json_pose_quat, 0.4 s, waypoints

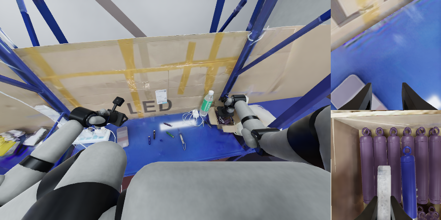R 594 -350 47, 38 -1 -92, -8 -100 -2, 11. L 460 307 175, 58 -28 -77, -42 -91 1, 27. Base. Camera 66 62 652, 70 1 -72, 0 -100 -1
{"right": {"position": [0.594, -0.350, 0.047], "rotation": [0.002, -0.980, 0.040, -0.194], "gripper": 0.011}, "left": {"position": [0.460, 0.307, 0.175], "rotation": [0.077, 0.918, -0.202, 0.333], "gripper": 0.027}, "base": [0.000, 0.000, 0.000]}

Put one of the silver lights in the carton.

{"right": {"position": [0.593, -0.349, 0.040], "rotation": [0.002, -0.981, 0.042, -0.188], "gripper": 0.026}, "left": {"gripper": 0.026}}
